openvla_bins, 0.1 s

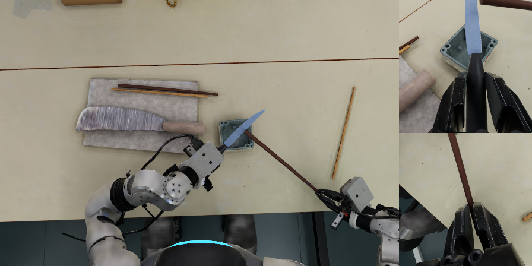R 285 142 776, -60 -32 74, 61 -78 15, 6. L 40 48 763, 59 -41 70, 65 75 -11, 20. Camera 850, 0 -18 -98

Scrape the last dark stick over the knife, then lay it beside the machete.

128 128 128 128 128 128 8 128 128 128 128 128 128 0
